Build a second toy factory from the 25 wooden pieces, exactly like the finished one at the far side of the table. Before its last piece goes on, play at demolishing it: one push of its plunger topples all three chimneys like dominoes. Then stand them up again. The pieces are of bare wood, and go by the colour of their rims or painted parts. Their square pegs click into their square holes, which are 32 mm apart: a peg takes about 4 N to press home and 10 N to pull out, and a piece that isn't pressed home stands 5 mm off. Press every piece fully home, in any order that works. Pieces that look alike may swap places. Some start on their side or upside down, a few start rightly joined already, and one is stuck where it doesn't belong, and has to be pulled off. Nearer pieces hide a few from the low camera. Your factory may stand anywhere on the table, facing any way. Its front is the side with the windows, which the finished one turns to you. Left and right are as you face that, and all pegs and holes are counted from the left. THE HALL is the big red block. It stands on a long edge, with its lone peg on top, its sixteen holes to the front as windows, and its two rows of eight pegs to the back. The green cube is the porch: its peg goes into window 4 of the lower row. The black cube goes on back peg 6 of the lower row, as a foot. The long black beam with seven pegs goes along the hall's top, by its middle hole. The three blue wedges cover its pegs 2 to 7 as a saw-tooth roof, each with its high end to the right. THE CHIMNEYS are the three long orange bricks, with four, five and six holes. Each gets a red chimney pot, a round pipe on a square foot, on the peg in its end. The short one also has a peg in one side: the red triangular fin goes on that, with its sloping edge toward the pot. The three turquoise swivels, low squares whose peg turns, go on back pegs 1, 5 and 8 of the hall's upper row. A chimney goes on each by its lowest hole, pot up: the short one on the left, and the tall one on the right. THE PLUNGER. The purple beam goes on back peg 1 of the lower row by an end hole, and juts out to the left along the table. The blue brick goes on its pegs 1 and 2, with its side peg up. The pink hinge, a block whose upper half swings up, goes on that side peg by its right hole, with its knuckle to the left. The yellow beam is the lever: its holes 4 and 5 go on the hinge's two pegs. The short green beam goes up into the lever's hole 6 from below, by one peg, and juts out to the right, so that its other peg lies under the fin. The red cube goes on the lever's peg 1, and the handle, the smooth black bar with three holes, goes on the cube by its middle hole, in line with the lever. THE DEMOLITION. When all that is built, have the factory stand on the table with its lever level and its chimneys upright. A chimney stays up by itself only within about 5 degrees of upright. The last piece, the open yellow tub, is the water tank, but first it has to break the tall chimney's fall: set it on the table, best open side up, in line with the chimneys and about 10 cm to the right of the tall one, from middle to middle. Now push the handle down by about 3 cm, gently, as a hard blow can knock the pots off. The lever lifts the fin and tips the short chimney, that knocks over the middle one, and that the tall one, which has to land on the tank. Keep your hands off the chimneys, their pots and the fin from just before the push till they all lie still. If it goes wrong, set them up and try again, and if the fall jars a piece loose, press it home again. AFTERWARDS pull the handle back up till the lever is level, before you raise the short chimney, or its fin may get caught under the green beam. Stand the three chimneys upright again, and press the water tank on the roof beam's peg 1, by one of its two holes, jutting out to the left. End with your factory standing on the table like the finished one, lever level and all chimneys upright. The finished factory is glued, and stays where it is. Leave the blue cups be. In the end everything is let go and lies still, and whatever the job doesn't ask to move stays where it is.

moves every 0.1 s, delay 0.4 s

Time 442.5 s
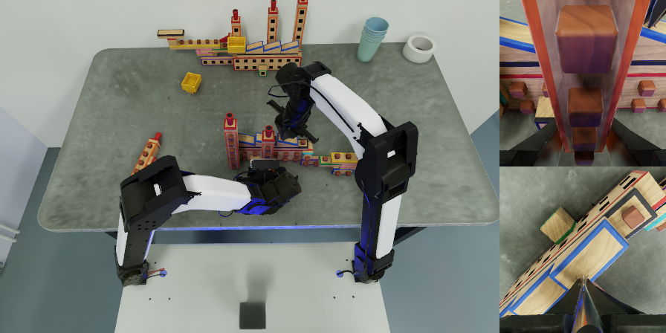C561 R522680374482598499569512429000 L511694363501549587600500499032

R510524493495500492500 L500503504
R510524493494499492500 L500502504
R510524493494499492500 L499501505500499498490
R510524493494499492500 L499500507
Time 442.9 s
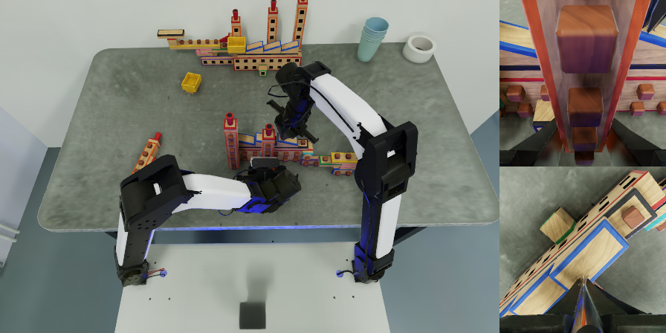C561 R522680374482598499569512429000 L511694363501549587600500499032

R510524493495500492500 L498499509501498498490
R510524493495500492500 L497498511502497498490
R500500500500500500500 L500500500500500500490
hold
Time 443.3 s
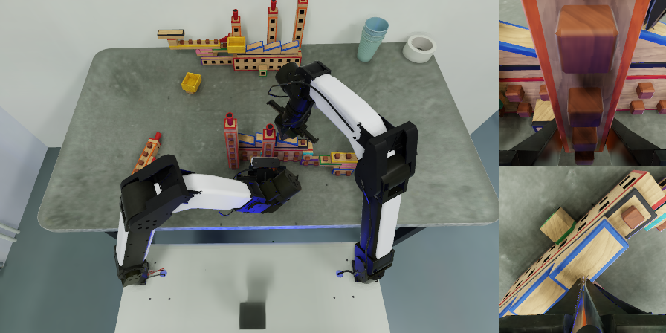C561 R522680374482598499569512429000 L511694363501549587600501498032

R501504499
R501505498
R503509496498500498500 L499500497
R505514495496500497500 L499500494
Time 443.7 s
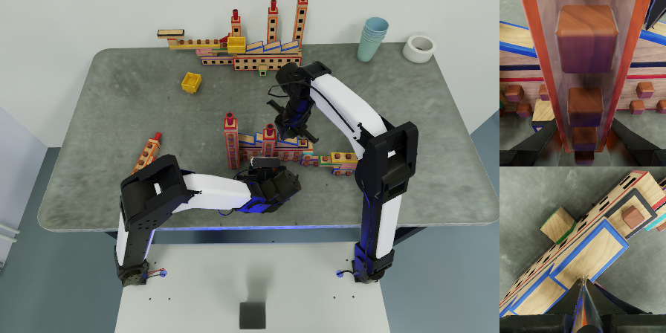C561 R522680374482598499569512429000 L511694364502549587600501498032

R507518493495500495500 L499500490
R508521492494499494500 L498501488
R510525491494499493500 L499502485
R511528489493499492500 L499503486500498499490
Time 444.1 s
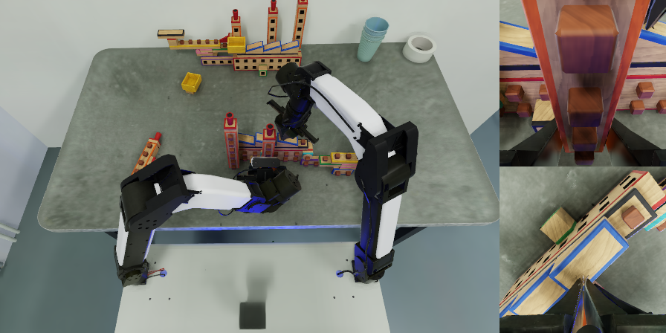C561 R522680374482598500569512429000 L511694363501549587600501498032

R512527489493500491500 L499502489
R512527489493500491500 L497501496
R511526490493499491500 L497500501
R511525490493499491500 L497500503
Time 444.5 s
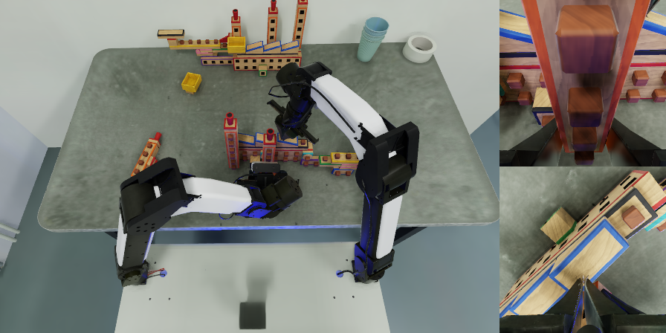C561 R522680374482598500569513429000 L512695359502550587600500498032

R512526490492499491500 L498500504
R512527489492499491500 L499500504
R512526489493499491500 L499500504
R511526490493499491500 L499501503
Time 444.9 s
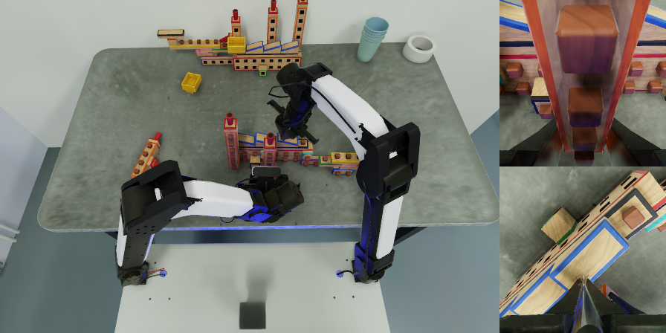C561 R522680374481598500569513429000 L512695357502550586600499498032

R511526490493499491500 L499502503
R512526490493500491500 L500502503
R512526490493500491500 L500502503
R511526490493499491500 L500502503
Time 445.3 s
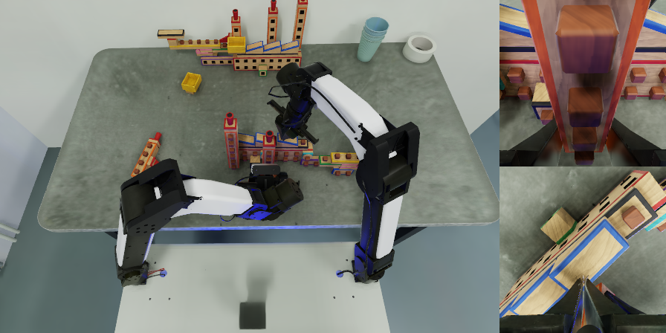C561 R522680374481598500569513429000 L512695359502550587600499499032

R511525490493499492500 L500502503
R511526490493499491500 L501503503
R511526490493499491500 L501503503
R511526490493499491500 L501503501
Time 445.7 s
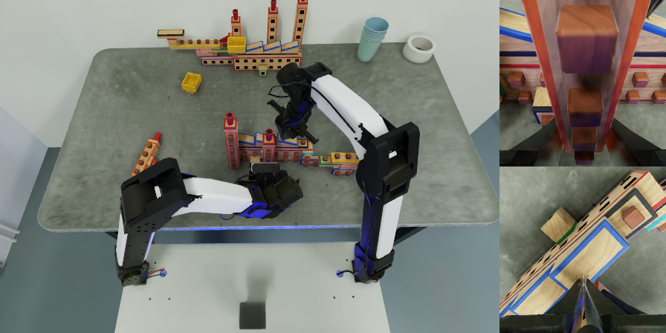C561 R522680374481598500569513429000 L512695360501549587600499499032

R511526490493499491500 L500502500
R512526490493499491500 L500502499
R512526490493499491500 L500502499
R512526490493499491500 L500502499
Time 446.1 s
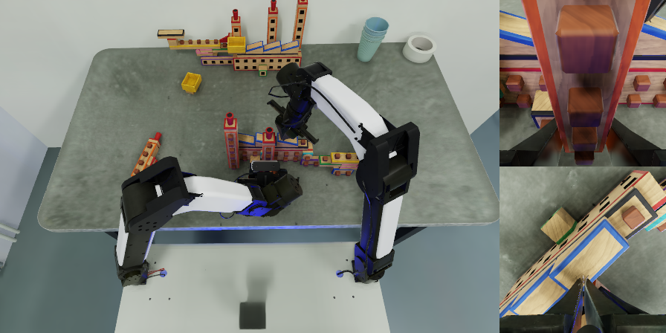C561 R522680374481598500569513429000 L512695361501549587600499499032

R511526490493500491500 L500502500
R511526490493500491500
R511526490493499491500
R511526490493499491500
R512526490493499491500
R512526490493499491500
R511526490493499491500 L499501501
R511526490493499491500
R512526490493499491500 L499500501
R512526489493499491500 L499500501
R511526490493499491500 L498500502
R511526490493500491500 L498500502
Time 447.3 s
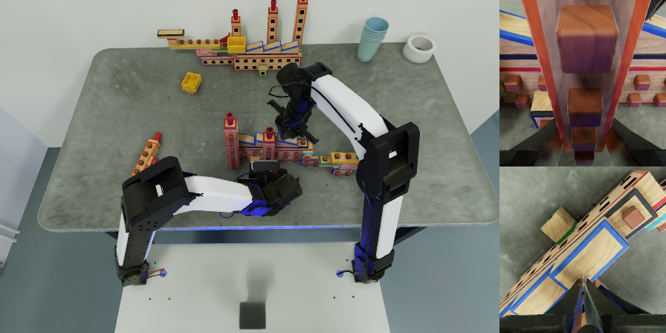C561 R522680374481598500569513429000 L512695362501550587600499499032

R511526490493499491500 L499499502
R512526490493499491500 L499499501
R512526490493499491500 L499499501
R511526490493499491500 L499498502
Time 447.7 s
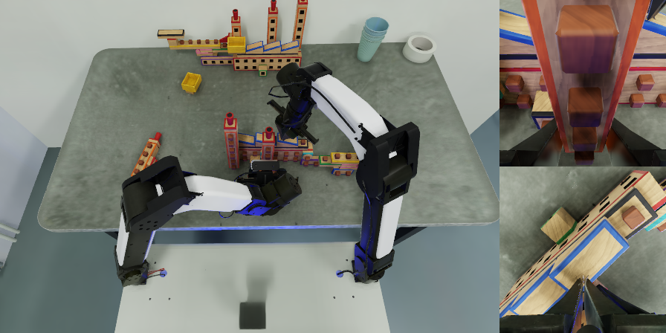C561 R522680374481598500569513429000 L511696362501550587600500499032

R511526490493499491500 L499498502
R512526490493499491500 L499498502
R512526489493499491500 L499498501
R511526490493500491500 L500497501
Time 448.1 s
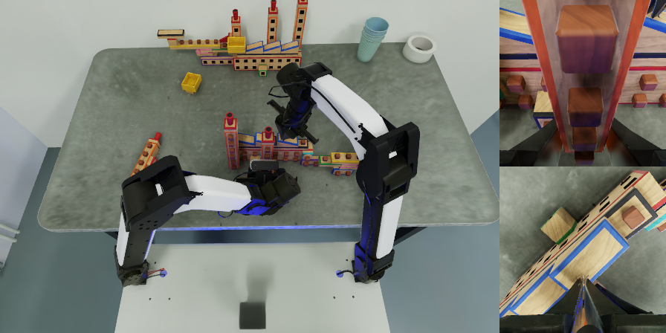C561 R522680374481598500569513429000 L511696362501550587600500499032

R511526490493500491500 L500497501
R511526490493499491500 L500497501
R511526490493499491500 L500497501
R511526490493499491500 L500497502
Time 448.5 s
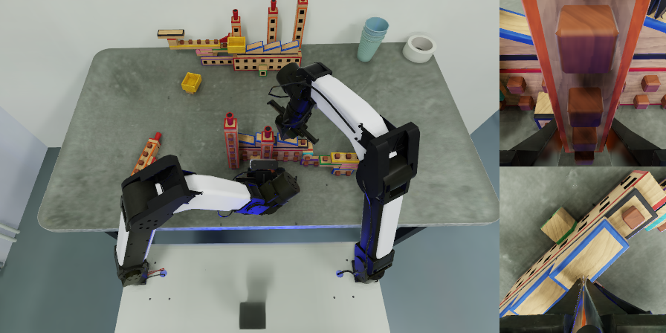C561 R522680374481598500569513429000 L510696363501550587600500499032

R512526490493499491500 L500498503
R512526490493499491500 L500499504
R512526490493499491500 L500499504
R511526490493499491500 L501499504
R511526490493499491500 L501499505
R511526490493499491500 L501499505
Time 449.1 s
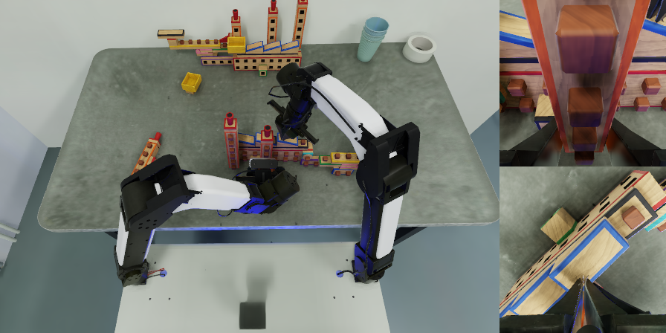C561 R522680374481598500569513429000 L510696363501550587600500499032

R512526489493499491500 L500500500500500500490
R512526489493499491500
R511526490493500491500
R511526490493500491500
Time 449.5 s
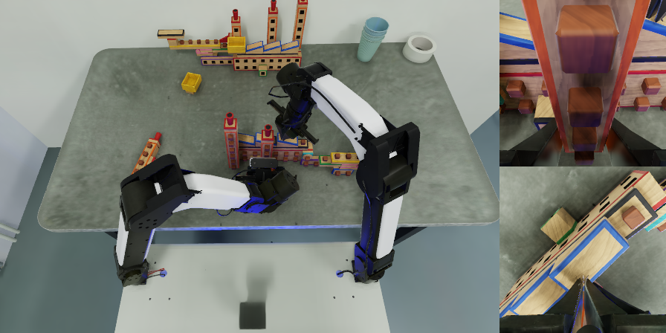C561 R522680374481598500569513429000 L510696364502550586600501498032

R511526490493499491500 L500500497
R511526490493499491500 L500500494
R511526490493499491500 L499500490
R511526490493499491500 L498500487
R512526490493499491500 L500498486
R512527489492499491500 L501495487501498499490
R511526489492499491500 L501494490
R511526489492499491500 L500495496
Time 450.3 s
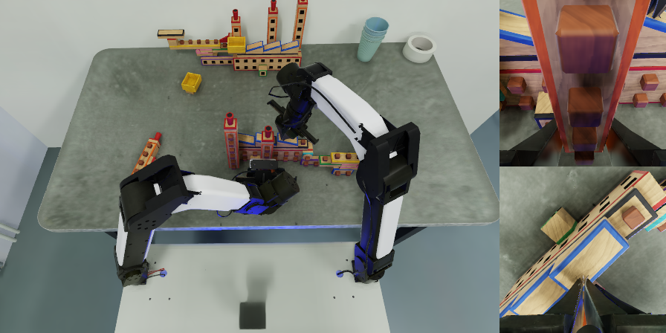C561 R522680374481598500569513429000 L510696362502551586600500497032

R512526489493499491500 L499497501
R512526489493499491500 L499498503
R511526490493499492500 L499498504
R511526490493500491500 L500499504
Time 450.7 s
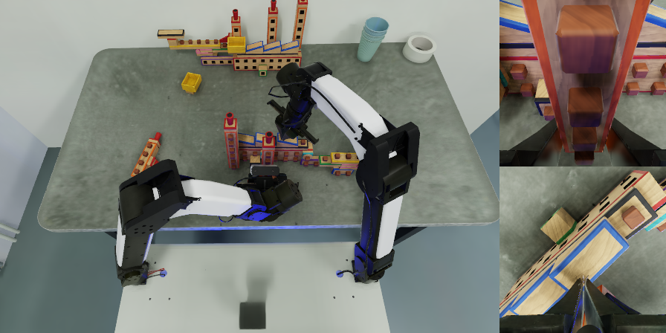C561 R522680374482598500569513429000 L511695357502551586600499498032

R511525490493500491500 L500499504
R511525490493499492500 L500500504
R511526490493499491500 L500501503
R511526490493499491500 L501501503
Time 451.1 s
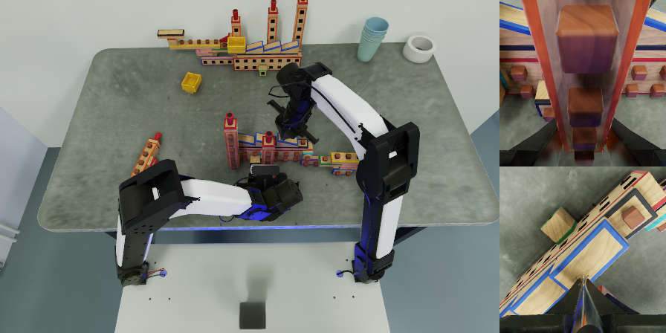C561 R522680374481598500569513429000 L511695358502550586600499499032

R511526490493499491500 L501501503
R512526490493499491500 L501502503
R512526490493499491500 L501502503
R511526490493499491500 L502503503
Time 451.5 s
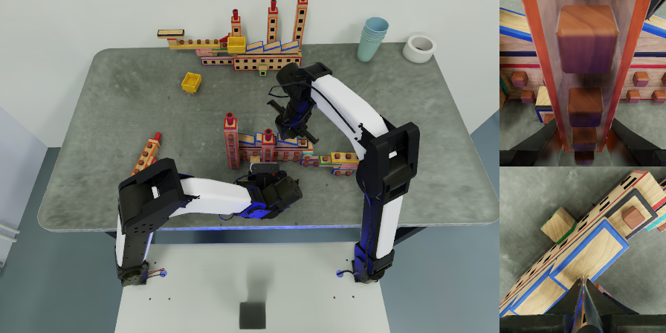C561 R522680374481598500569513429000 L511694359501550587600499499032

R511526490493499491500 L502502503
R511526490493500491500 L501503501
R511526490493499491500 L501502500
R512526490493499491500 L501502500
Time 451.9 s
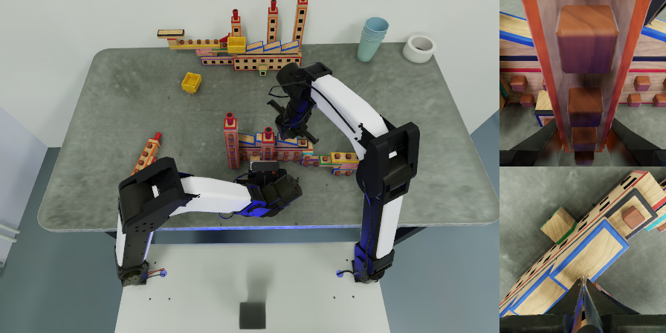C561 R522680374481598500569513429000 L511694361501549587600499499032

R512526489493499491500 L501503499
R511526489493499491500 L501503499
R511526490493499491500 L501502499
R511526490493499491500
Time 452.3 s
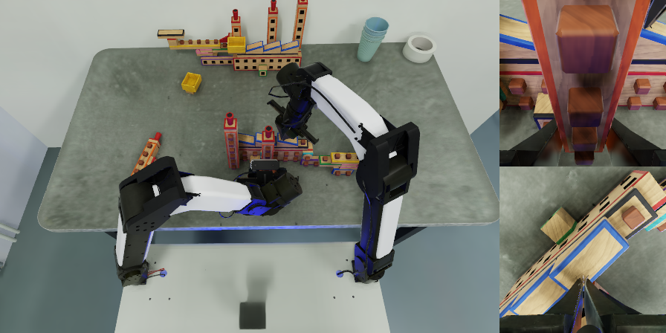C561 R522680374481598500569513429000 L511694361501549587600499499032

R511526490493499491500
R511526490493499491500
R511526490493499491500 L500501501
R512526490493499491500 L499501502
R512526489493499491500 L499501502
R511526490493499491500 L499501502
R511526490493500491500 L498501502
R511526490493499491500 L498502502
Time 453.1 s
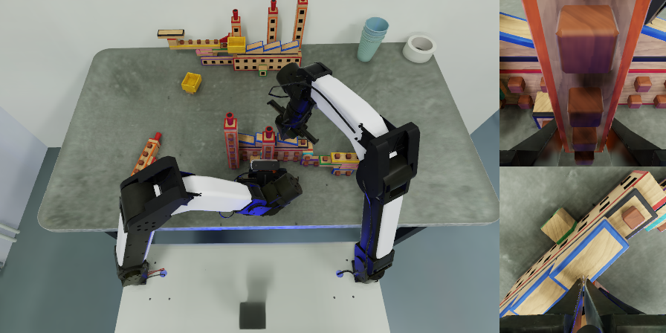C561 R522680374481598500569513429000 L511694361501550587600499499032

R511526490493499491500 L498502502
R512526490493499491500 L498502502
R512526489492499491500 L498502502
R511526490493499491500 L497502502500501501490
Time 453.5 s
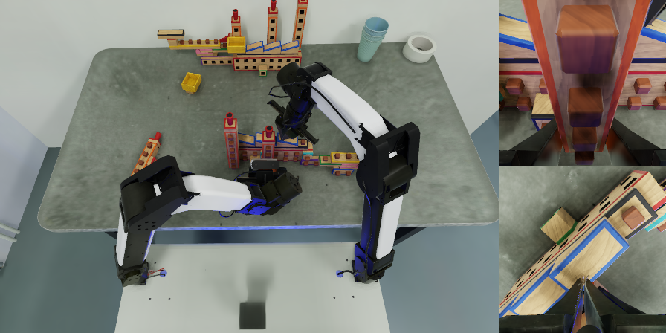C561 R522680374481598500569513429000 L511694362502550587600499499032

R511526489493499491500 L498502501
R511526490493499491500
R511526490493499491500
R511526490493499491500
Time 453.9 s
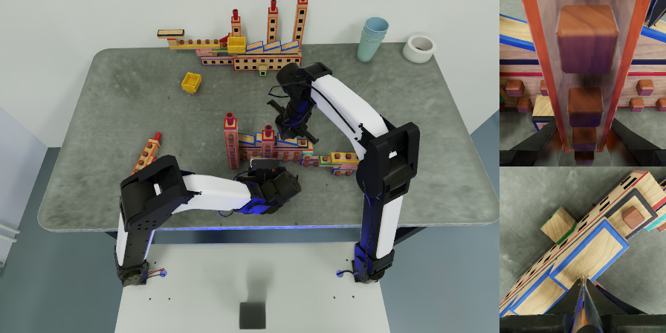C561 R522680374481598500569513429000 L511695363502550587600499499032

R511526490493499491500 L499500502
R512526490493499491500 L499500503
R512526489493499491500 L499500503
R511526490493499491500 L500500503
R511526490493500491500 L500500504
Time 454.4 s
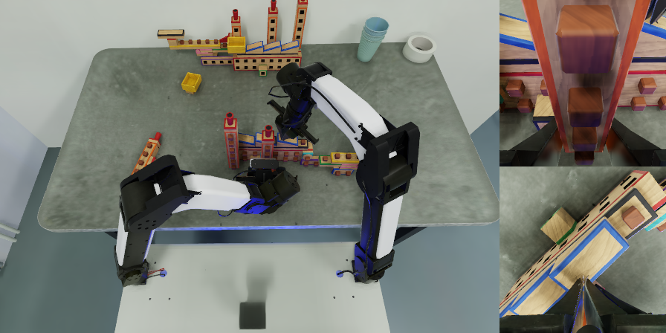C561 R522680374481598500569513429000 L511695363502550587600500498032

R511526490493500491500 L501501505
R512526490493499491500 L501500504
R511526490493499491500 L501500502
R511526490493499491500
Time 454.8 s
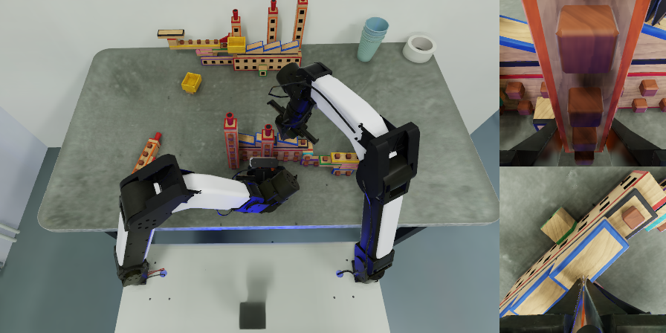C561 R522680374481598500569513429000 L511695364502550587600500498032

R511526490493499491500
R511526489493499491500
R512526489493499491500
R511526490493499491500
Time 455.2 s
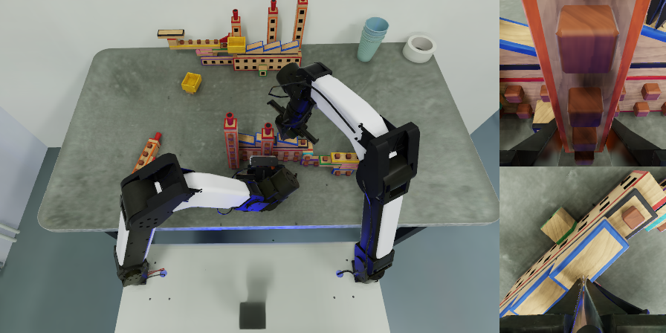C561 R522680374481598500569513429000 L511696365502550587600500498032

R511525490493499491500
R511526490493499491500
R512527489493499491500 L500499502501499499490
R512526489493499491500 L499499504
R511525490493499491500 L499497506502498499490
R511526490493499491500 L498496508502498498490
R512526489492499491500 L498496509502498498490
R512526490493499491500 L498496509502498498490
R512526489493499491500 L497494510503497498490
R511526490493500491500 L495493510503496498490
R511525490493500491500 L495491512504495497490
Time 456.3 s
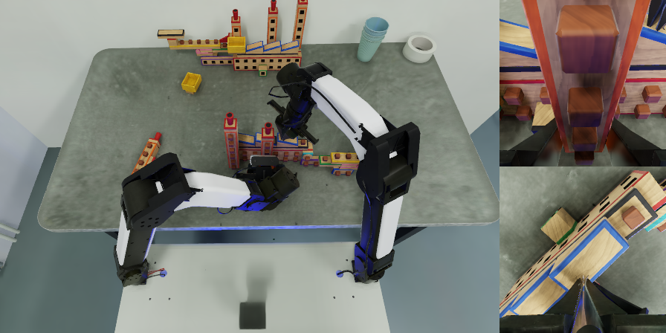C561 R522680374481598500569513429000 L511696365501549587600500498032

R500500500500500500500 L500500500500500500490
R500500500
R500504499
R501505498
R501505498
R501505498
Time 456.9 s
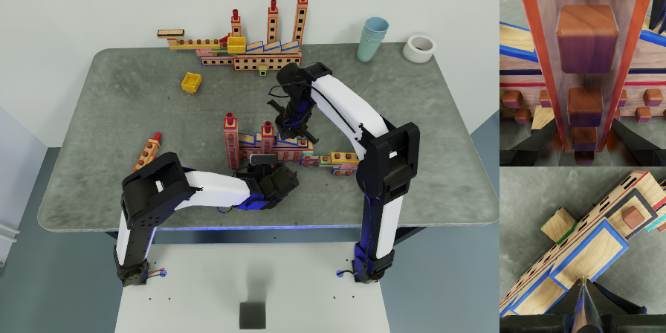C561 R522680374481598500569513429000 L511696366501549587600500498032

R498498501501500501500 L500499501500500500524
R494491504503500503500 L500500501500500500524
R491485506505500505500 L499492488500500500520
R489480508506500507500 L497488472
R490484506505499506500 L496489476
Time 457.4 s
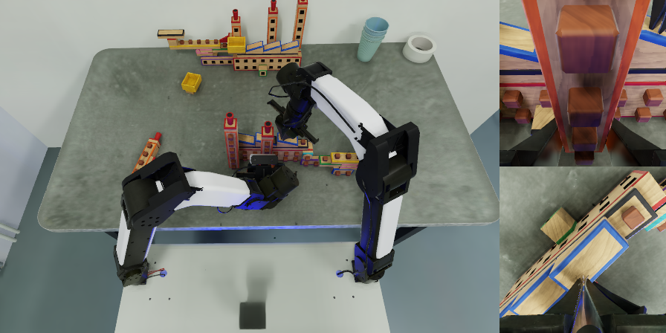C561 R522680374482598500569513429000 L511695366501549587600500498033

R494474503503499504500 L490487475498499501500
R496463500 L483484471496499502500
R498458498 L474481472492500502500
R499463495 L466486479489501503500
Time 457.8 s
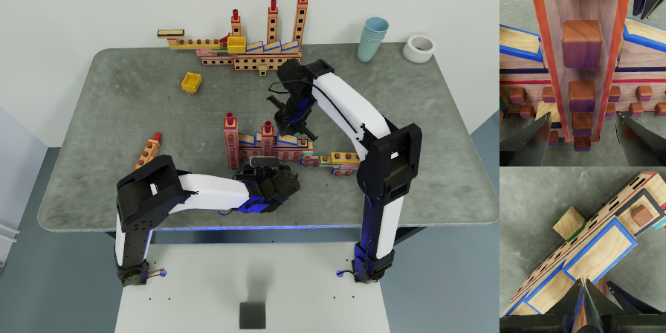C561 R520676376478598504568518429000 L511692362503549587600499497054

R499469495 L464491485488501504500
R499482495 L464494488487501504500
R499494495 L461496490485502504500
R498499497 L461497493485502503500
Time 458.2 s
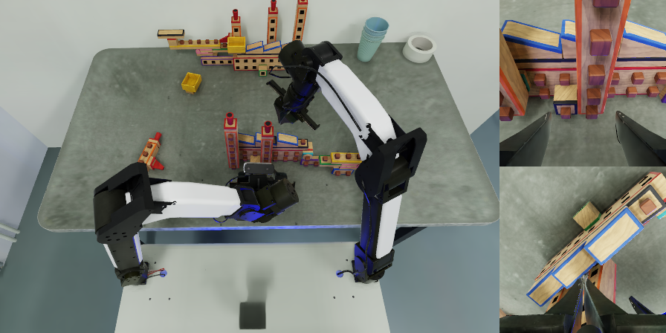C561 R519663378475597507567522430000 L506685352503554584600499497054

R497498499 L461498493485503504500
R497498499 L461499493484504505500
R497498499 L463499494485504505500
R497498499 L463500494485504504500
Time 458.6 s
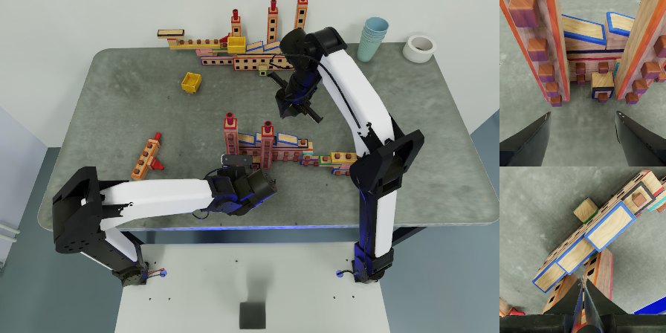C561 R520657377476597506567521429000 L493681349503567574600500496054

R498498499 L461500495484504504500
L464500495485504504500
L464501496485504504500
L463501497484504503500
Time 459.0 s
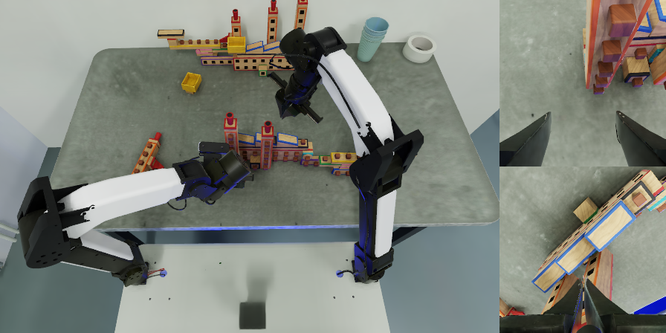C561 R520657377476597506568521429000 L479679348503579561600501494054

L465501497486504503500
L466501497485505503500
L464502499484505503500
L467503499485505502500
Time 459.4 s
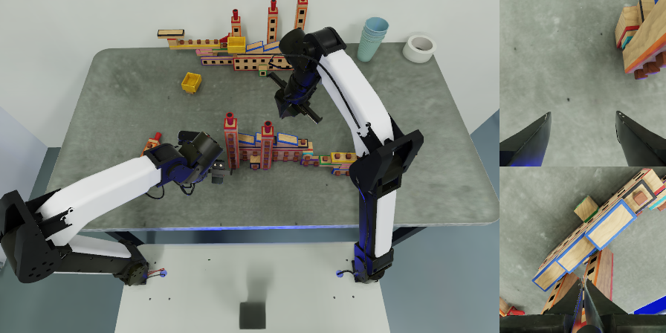C561 R519657377476597506568521429000 L466679349501589546600503491054

L468505499485505502500
L466505501484505502500
L468504501485505502500
L468505501485505502500
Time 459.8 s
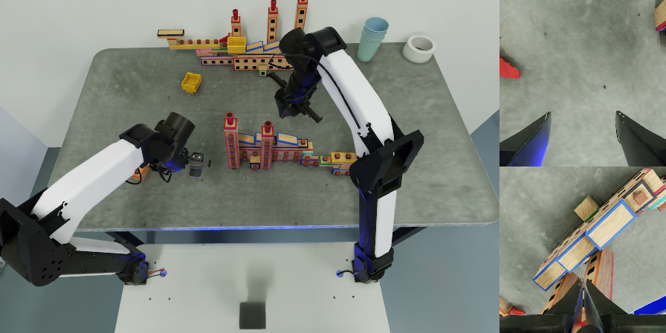C561 R519657377476597506568521430000 L452679350500596530599503489054

L468506503484505501500
L469507503485504501500
L470508503485504501500
L471508503485504501500
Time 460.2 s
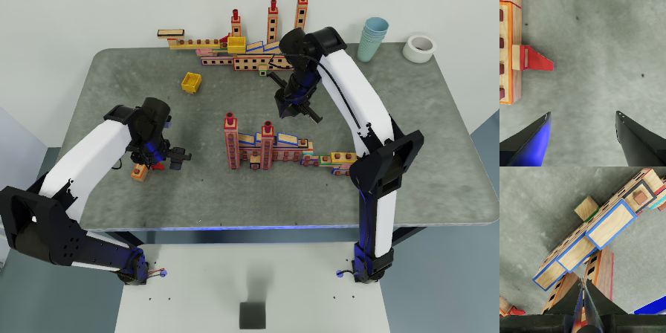C561 R519657377476597506568521430000 L439681353498599513599504485054

L473509503486504501500
L482505499489503500500
L486506498491502500500
L489507498492502500500
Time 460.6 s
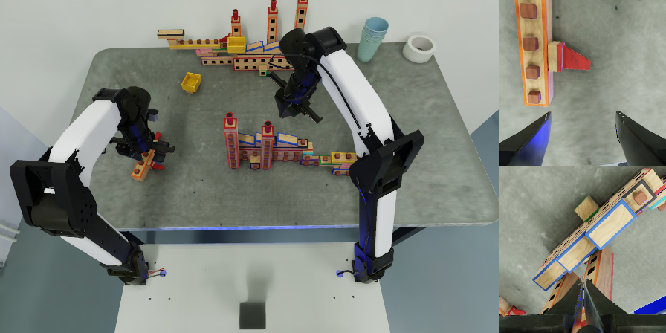C561 R519657377476597506568521430000 L428683356497600499598503482054

L489508498493502501500
L492506497494502501500
L494505496495501500500
L495504496495501500500
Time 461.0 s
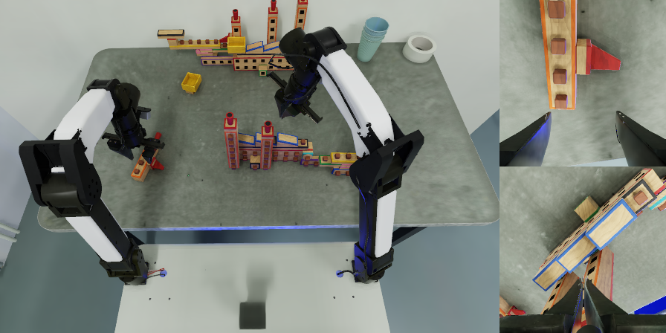C561 R519657377476597506568521430000 L419687359496599486598501479054

L495504496495500500500
L495503497495501500500
L495503496495501500500
L497502495495500499500
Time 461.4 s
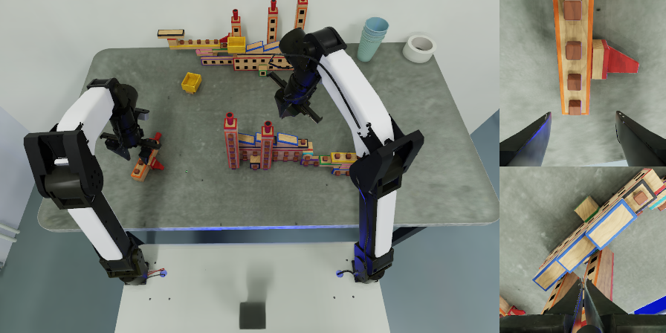C561 R519657377476597506568521430000 L415689360494598481598501478054

L500500494496500499500
L501499494497500499500
L502499494
L502499494
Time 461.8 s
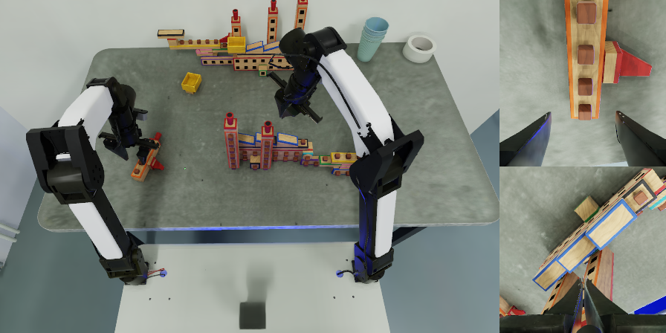C561 R519657377476597506568521430000 L413691361494597478597501477054

L502499495
L502499496
L502499497
hold
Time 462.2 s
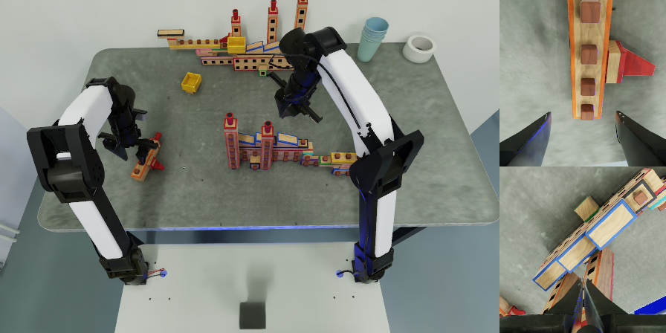C561 R519657377476597506568521430000 L412691361494597477597501477054

hold
hold
hold
hold
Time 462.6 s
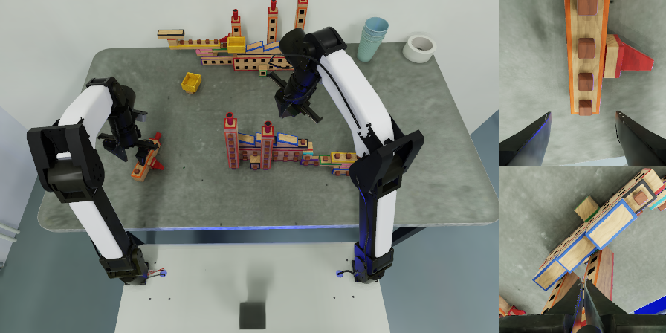C561 R519657377476597506568521430000 L413691360494597475597500477054

hold
L499510497
L499517495
L498519496
L498511500
L498509501
L499509500501501500500
L499509499
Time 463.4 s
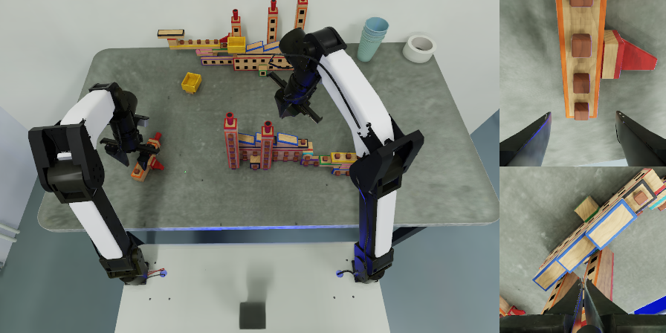C561 R519657377476597506568521430000 L413695358495596474597499477054

L498509500
L498508500
L498509500
L499509499
